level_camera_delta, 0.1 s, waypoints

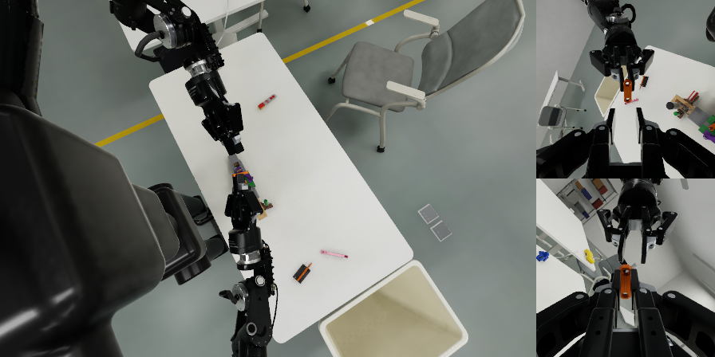R -69 488 115, -12 -15 98, 62 -78 -4, 12. L -78 465 183, 39 48 -79, -65 75 14, 27. Camera 846, 0 97 23, 100 0 0

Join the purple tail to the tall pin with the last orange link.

R494492510512498502488 L500500500500500500498
